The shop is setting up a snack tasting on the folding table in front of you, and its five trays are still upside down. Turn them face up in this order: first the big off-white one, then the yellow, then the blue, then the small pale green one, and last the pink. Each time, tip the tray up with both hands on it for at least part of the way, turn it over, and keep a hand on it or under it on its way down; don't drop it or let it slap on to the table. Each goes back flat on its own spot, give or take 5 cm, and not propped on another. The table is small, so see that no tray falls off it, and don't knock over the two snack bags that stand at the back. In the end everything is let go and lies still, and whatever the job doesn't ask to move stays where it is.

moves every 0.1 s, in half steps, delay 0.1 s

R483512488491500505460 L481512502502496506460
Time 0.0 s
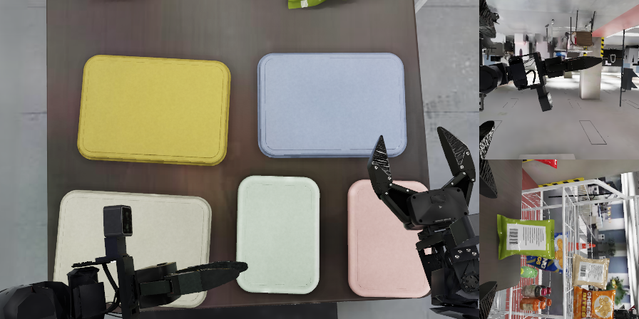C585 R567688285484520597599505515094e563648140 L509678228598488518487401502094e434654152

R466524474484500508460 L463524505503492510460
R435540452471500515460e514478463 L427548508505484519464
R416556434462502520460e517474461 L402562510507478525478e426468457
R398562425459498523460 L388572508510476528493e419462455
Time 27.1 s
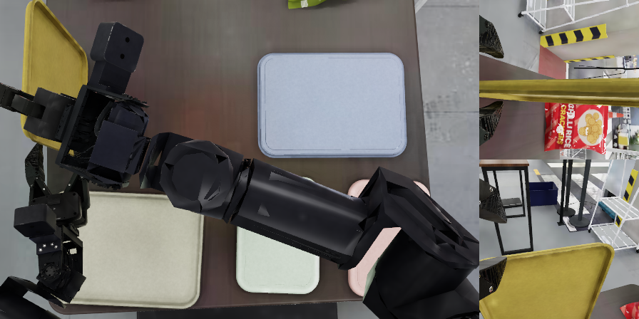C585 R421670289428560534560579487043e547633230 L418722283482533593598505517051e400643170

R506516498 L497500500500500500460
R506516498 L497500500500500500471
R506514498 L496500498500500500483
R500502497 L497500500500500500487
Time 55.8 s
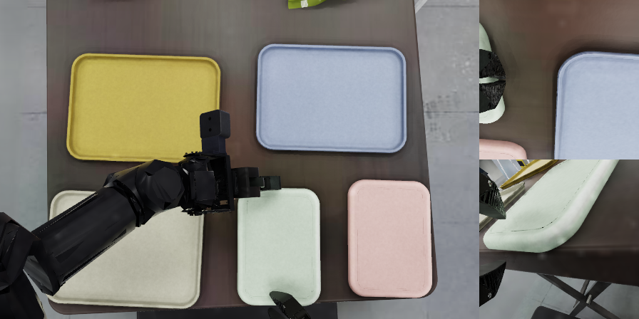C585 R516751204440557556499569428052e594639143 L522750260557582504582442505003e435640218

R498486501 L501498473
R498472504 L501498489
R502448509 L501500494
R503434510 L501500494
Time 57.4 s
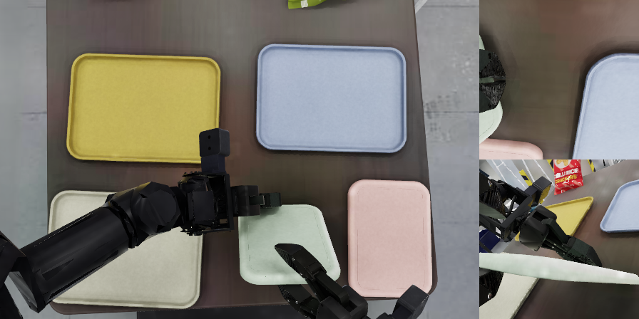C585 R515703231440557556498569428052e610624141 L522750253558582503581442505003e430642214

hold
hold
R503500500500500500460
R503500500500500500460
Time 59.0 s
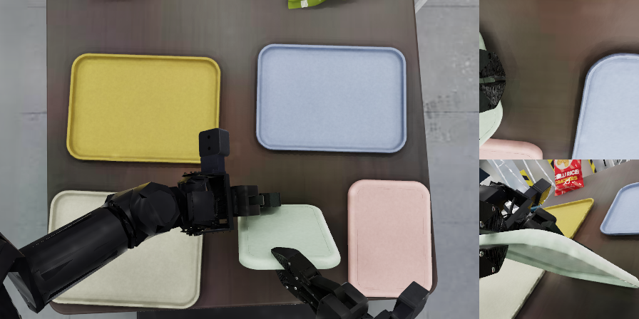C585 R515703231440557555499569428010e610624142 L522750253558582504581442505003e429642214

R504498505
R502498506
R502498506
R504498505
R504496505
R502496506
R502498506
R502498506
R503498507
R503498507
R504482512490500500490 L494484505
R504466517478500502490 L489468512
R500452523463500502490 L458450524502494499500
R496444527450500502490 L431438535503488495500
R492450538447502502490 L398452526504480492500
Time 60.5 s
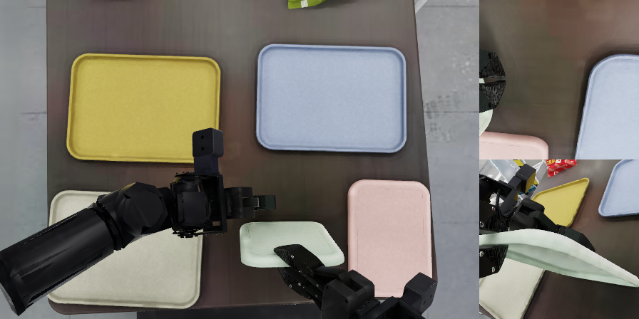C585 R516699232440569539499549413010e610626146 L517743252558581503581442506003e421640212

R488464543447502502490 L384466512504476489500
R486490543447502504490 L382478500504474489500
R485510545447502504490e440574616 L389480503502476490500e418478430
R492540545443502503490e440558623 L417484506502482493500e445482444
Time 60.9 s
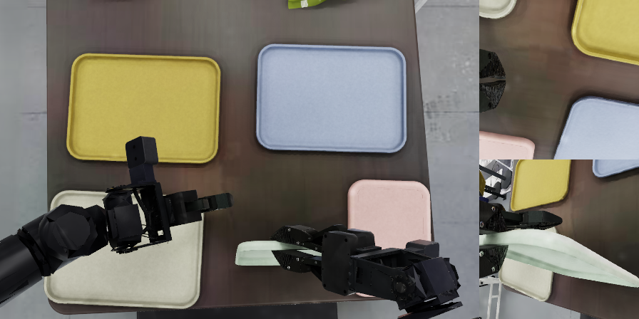C585 R514696236439579507498508400010e602640162 L496737253563576513575436517003e401635203

R492554545442502501490 L438488509503486495500
R501572543448502499490 L472488510503492497500
R500576538452500501490 L486494514
R502576544472500500490 L501492517
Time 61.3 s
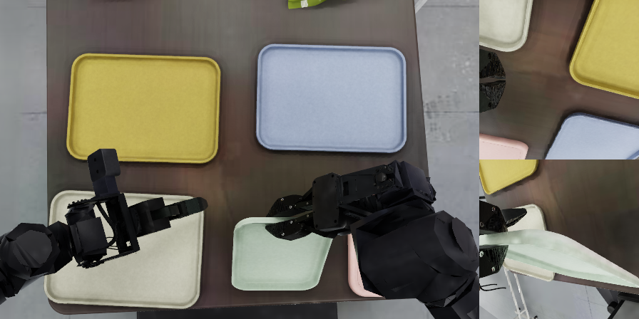C585 R513708242438574476498468405010e591648185 L486736251564575518572434522003e394633196

R504572559490502498490 L498494517
R502582560 L498494517
R505598560 L498494517
R508610548499500498487 L498494517
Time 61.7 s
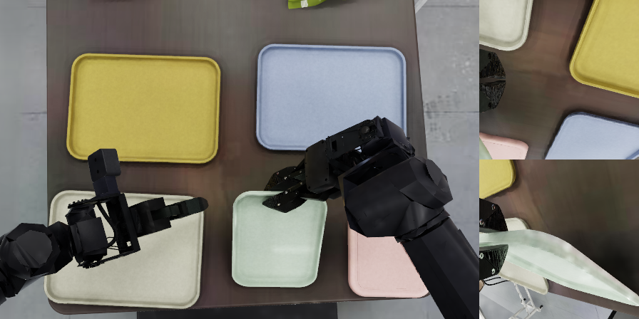C585 R513723254437571469499460408015e582649199 L486736251564575518572434522003e394633196

R511616535497500497484 L498494517
R512602518497502497481 L500496513
R511584507499502496478e438486550 L499496508
R508558501499502496476e449486539 L499498506
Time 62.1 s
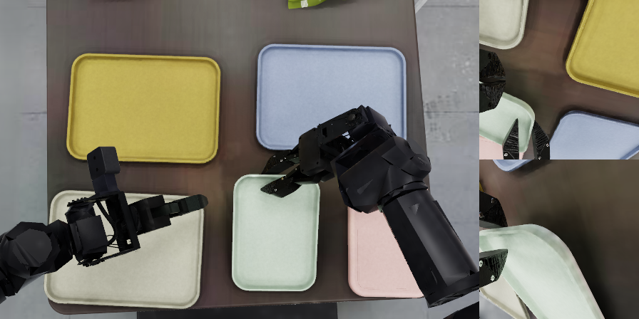C585 R513743261437571469499460408025e570647211 L486735253564575519571434522003e394633196

R503540497499502498474 L499498506
R506518501500502500476 L498498504
R506508501499500498476 L498498504
R503504500499500498476 L498498504
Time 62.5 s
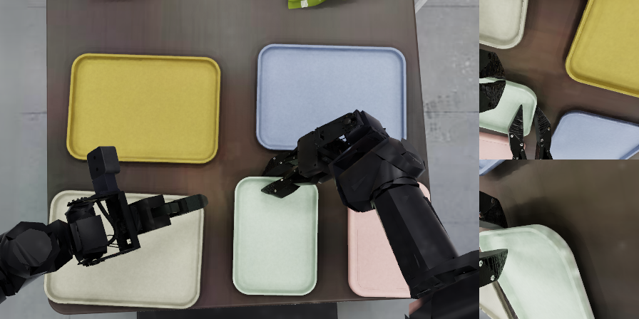C585 R514749260438572469498459409024e563644216 L486735253564575519571434522003e394633196

L498498504
L498498504
L500498503
hold
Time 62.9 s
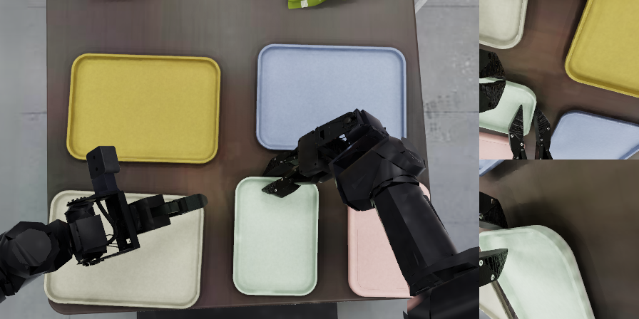C585 R514750260438572469498459409023e563644217 L486735253564575519571433522003e394633196

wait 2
R501498502500500500514
R501496504500500500511
R501490507503500500509
R502486509
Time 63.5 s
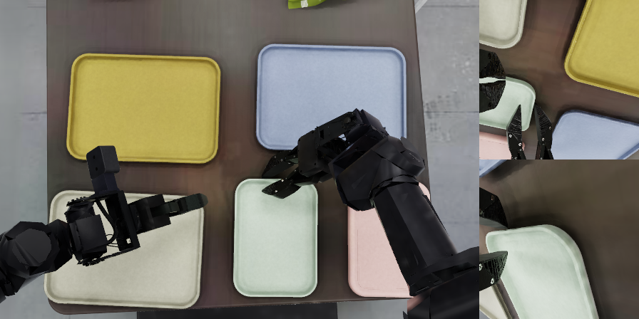C585 R514749261438572469498460409031e564644216 L486735253564575519571433522003e394633196

R502472506511500501500
R502462506518500501500
R510456497526496500500
R519456492530492499500
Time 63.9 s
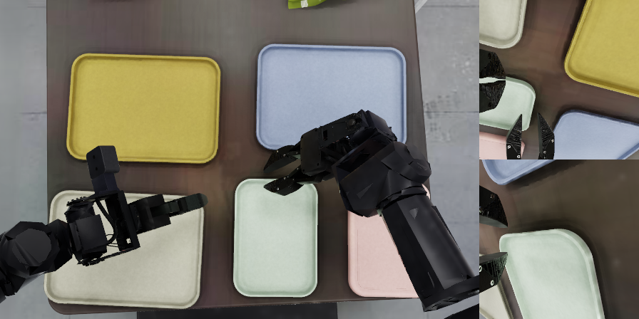C585 R514744263439575477498469405032e572648206 L486735253564575519571433522003e394633196

R558466479542484492500
R589474469551476487500
R607484457554470484500 L521496494
R608488459557470485500e598462395 L541492487
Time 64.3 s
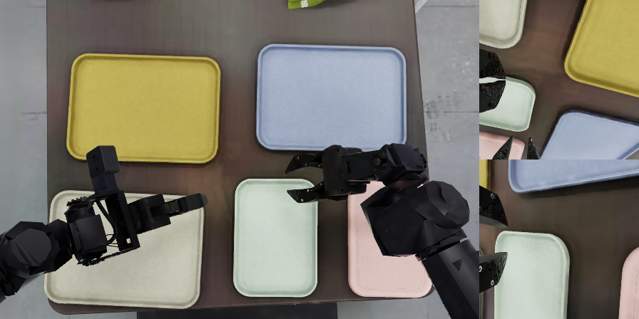C585 R528738261446584496510502401032e590648188 L486735253563575520571434522003e394633196

R611492456556470483500e590448401 L584488470
R613496452556472483500 L608490459
R616498455556470483500 L631494448
R615504451555470482500 L631502445
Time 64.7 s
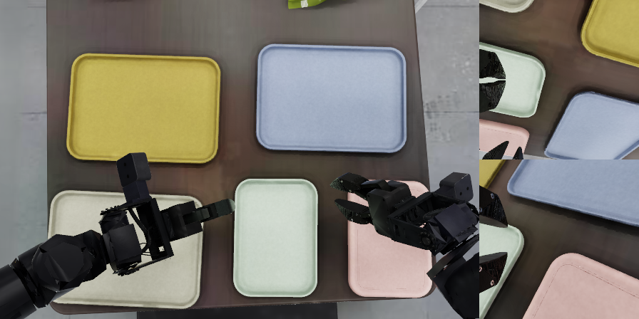C585 R550736256455586525533542415032e608637171 L502733250563575521572434522003e400638195

R614508454553470480500 L632506447e579556480
R613510449552470481500 L631508445e586554476
R616514452553472483500 L627516451
R620520454553474480500e503484462 L627520454
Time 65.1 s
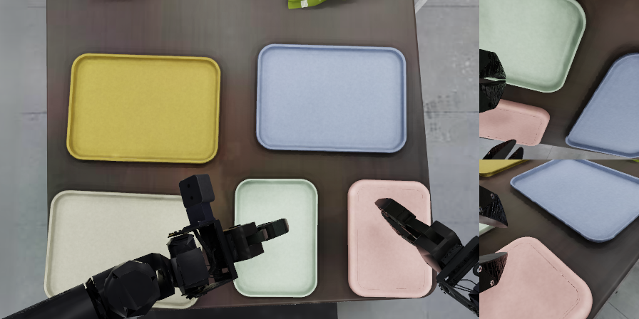C585 R572735249456574551555567450032e618624162 L527734241563575520571434522003e415648192

R616528455553474480500e482514468 L622532450
R612530461553476483500 L617540451
R589534469537484485500 L585540462
R567530484527490489500 L560534472
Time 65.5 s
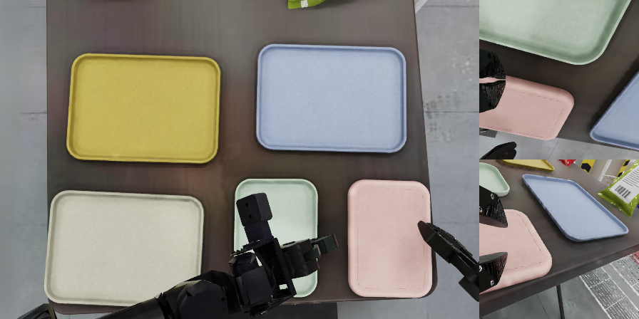C585 R593739241452556567569572490032e615626157 L550740233564574520571433522003e434654191

R534514501515496493500 L526522487
R518508503 L511508491
R503498507 L502502496
R502498506 L502502496
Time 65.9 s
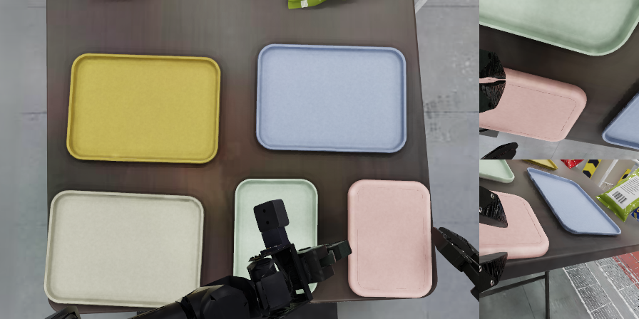C585 R599742239452552570572569498032e611631159 L555743231564575519571433522003e441654191

R502498506 L502502496
R502498506 L502502496
R501498504 L502502496
R503498503 L502500496
R503498503 L502500496
L502500496
L502500496
L502500496
L502500496
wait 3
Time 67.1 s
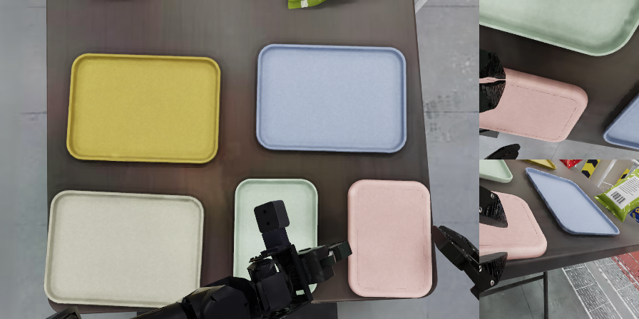C585 R599742240452552571572569498032e611632159 L555744231564575519571433522003e441654191

hold
R501520502500500500521 L498518501500500503500
R500538503500500500521 L498534504498500507500
R495544504500500503516 L503534503
R498538504501500502507 L508522504
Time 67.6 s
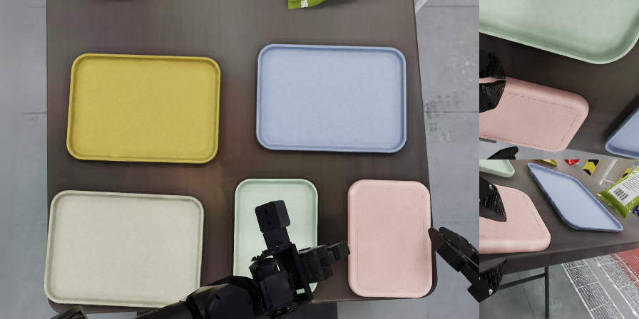C585 R599747240452552571572569498049e608635161 L555748231562576519573436523003e444654191

R501524504 L518512501501500494500
R500510503 L527506501502500490500
L533502499504500486500
R496500501 L534502498506500482500
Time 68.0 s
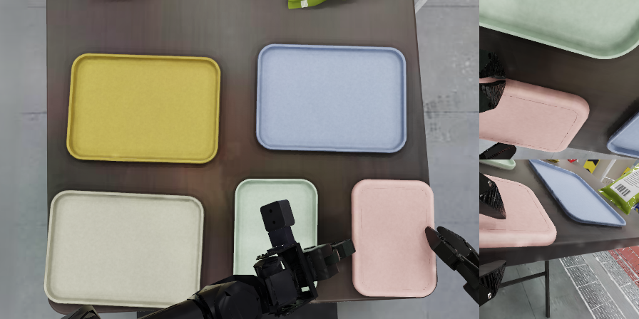C585 R600750240452552571572569498053e604639165 L559750232565573520570432522003e449654191

R491486502 L520506496504500489500
R490472503 L506506495
R486444499
R476422496 L502500499500500497500
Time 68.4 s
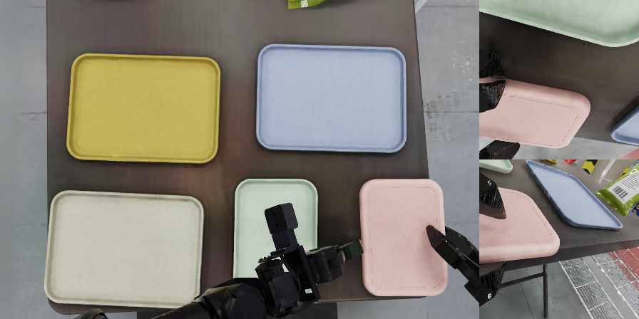C585 R599746241453552571572569498053e608635162 L563750231570568522565427520003e452654191

R456410497 L503500500
R442408495
R427412495 L504500499
R419420496 Le502496512
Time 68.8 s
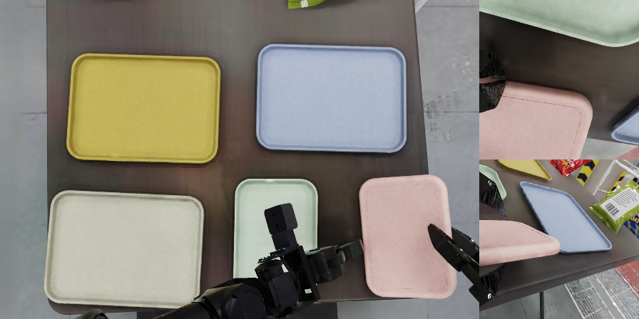C585 R592729242453552571573569498053e618621153 L563750231570567522564426520003e452654191

R425442496e511462473 Le500496513
R438458496e501480476
R468480498 L499500506
R487492497 L498500504
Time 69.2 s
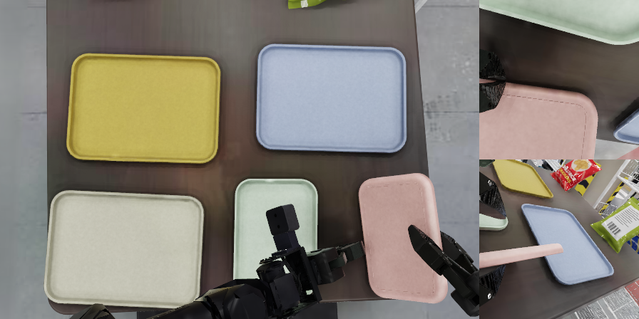C585 R579718242452552571572569499053e621613149 L564750231571567522564426520003e453654192

L498500504
hold
hold
hold
R497500500500500500460
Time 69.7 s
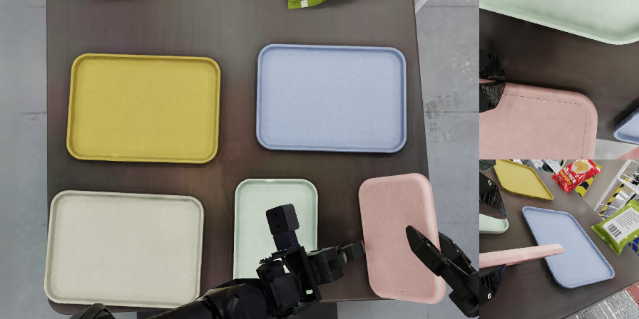C585 R579718242452551571572569499053e621612149 L564750231571567522564426520003e453654192

R497500500500500500460
R500500500500500500460
R500502500498500501472
R500502500498500501484
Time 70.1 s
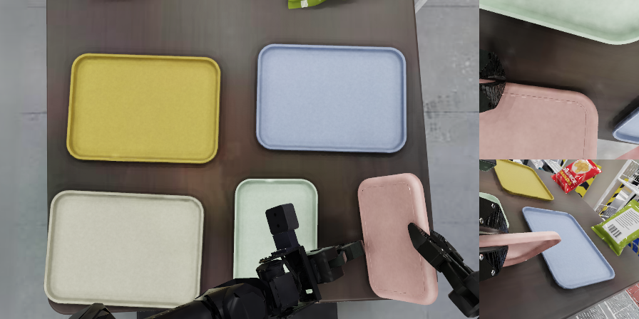C585 R578718242451551571572570499013e621612149 L564750231571567522564426520003e453653192

R500504497499500498489
R502504496499500498490
R502504496499500498490
R502504496 L504500499
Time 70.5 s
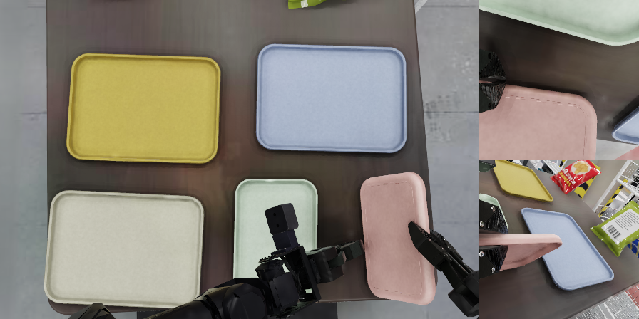C585 R578717242451551571572570499011e621612149 L564750231571567522564426520003e453653193

R502504496 L507500499
R503504497 L507498499
R502504499 L504498499
R500504497 L504498499
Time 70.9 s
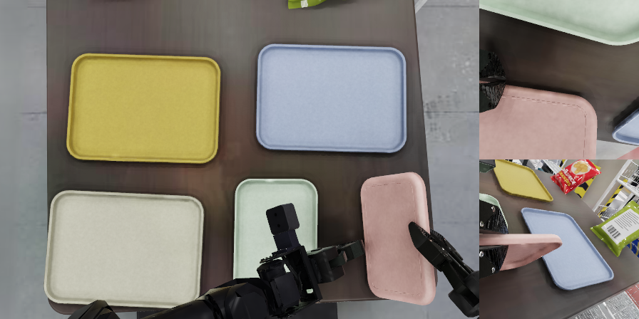C585 R578717242452551571572570499011e621612149 L564751231570568522564426520003e453653193

R500504497 L504498499
R500504497 L504496499
R500504497 L504496499
R500504497 L504496499
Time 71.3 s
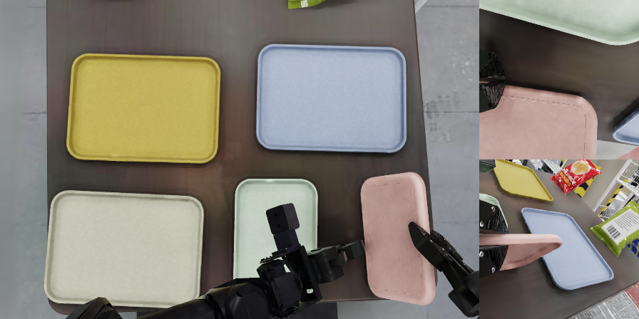C585 R578717242452551571572570499011e621612149 L564751231570568522564426520003e453653194

R500504497 L504496499
R500504497 L504496499
R500504497 L504498499
R500504497 L503498500
R500504497 Le502502490
R500504497 Le501504489
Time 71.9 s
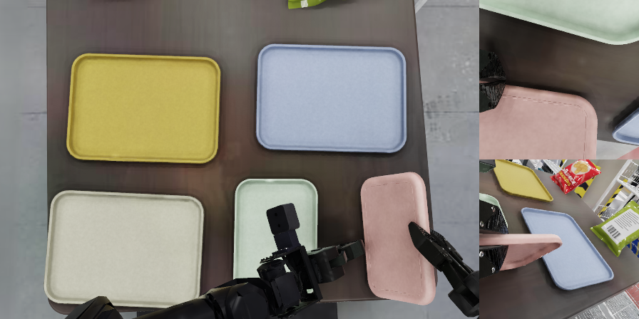C585 R578717242452551571572570499011e621612149 L564751231570568522565426520002e453653194

R500504497 Le501504489
R502504496 Le501504489
R502504496 Le501504489
R500504497 Le501504489
R500506497
R500506497
R496492495498500488490 L489484499
R491480495497500477490 L476468499
R485470494497500461490 L437454505
R479462499499498452490 L404450508
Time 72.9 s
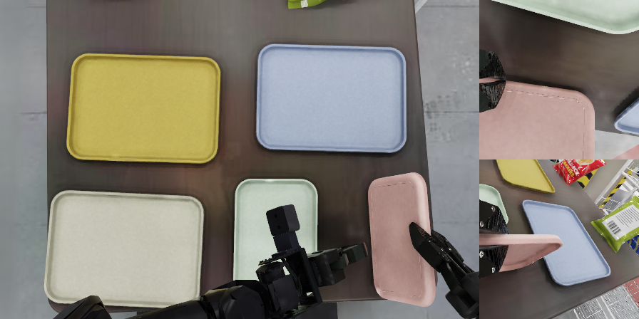C585 R578716242460558571581559497010e623608149 L563745230572566521563425520002e446653194

R469466500500498449490 L382458510
R466474502500498446490 L374466510
R460492502499498444490 L367474507
R459502507500498446490 L367476505e387466468
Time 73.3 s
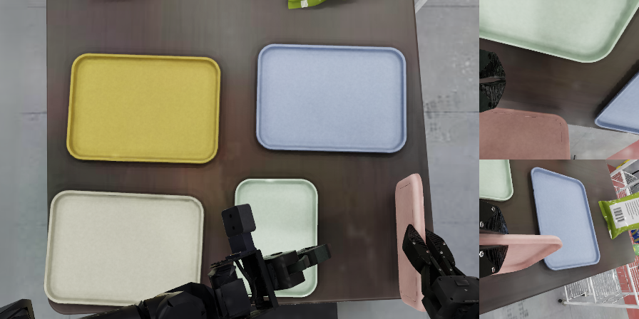C585 R576712241488571569598520497010e624606150 L542735230572566521563425520002e422650193

R460518512500498446490 L367476505e393458463
R464530513502498445490 L366480503
R467544514502498445490 L370482502
R472558510500498446490 L376482503
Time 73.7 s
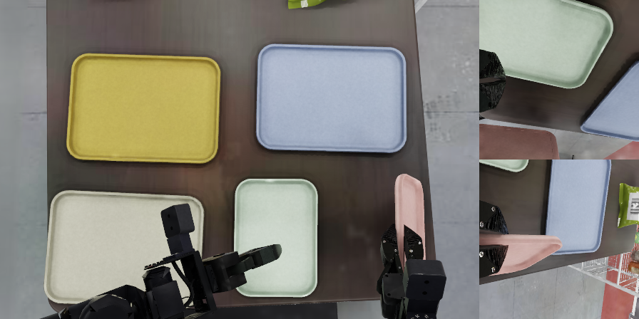C585 R571717241518570569597477497010e614623150 L517729231572566522563425520002e402642188

R471564508499500457490 L403486501
R469566507499500467490e412576512 L427492502
R461578503499500483490 L463496502
R450590499 L481502505
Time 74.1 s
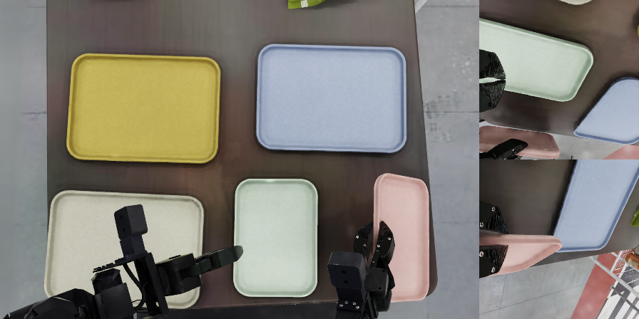C585 R566730242537562569587450498010e597641152 L502726230571567522564425520002e390633185

R460590499 L493502503
R472592491497498503487 L493502503e500502490
R490570490496498501484 L493502503e500502490
R500550490494498499482 L493506501
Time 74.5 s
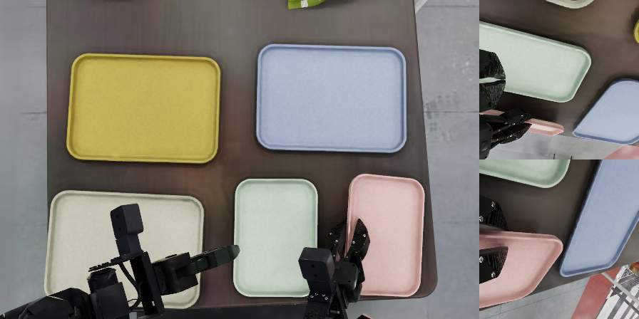C585 R559745243538561570587450497019e585648155 L501725231571567522564425520002e390633185

R501526494497500500480 L493506501
R499514496498500501479 L491506502
R497508497498500501479 L491506502
R496508495 L491506502
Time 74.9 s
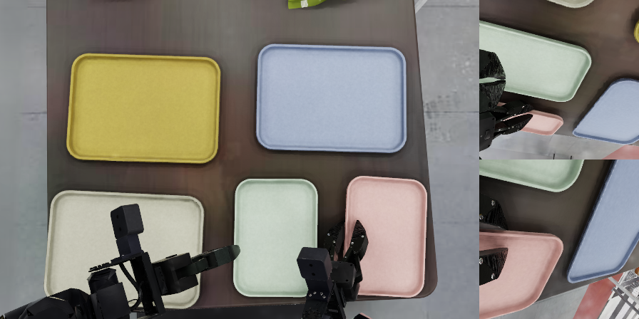C585 R559749242538561569586450497021e583650156 L501725231571566522563425520002e390633184

R496506495 L491506502
R496506495 L491506502
R497506497 L493504501
R497506497 L494504502
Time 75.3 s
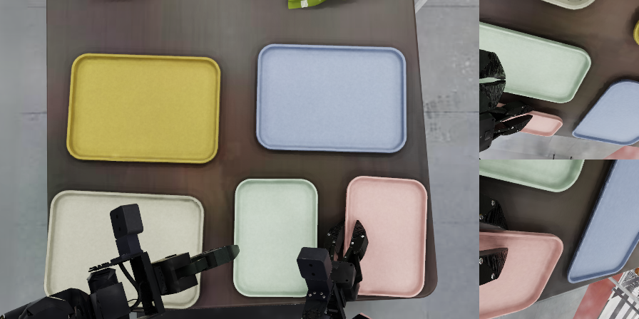C585 R559749242538561569586449497021e583650156 L501726231571567522564426520002e390633184

R496506495
R496506495
R497506497
R497506497
R495504497498500501514 L500500500502500499531
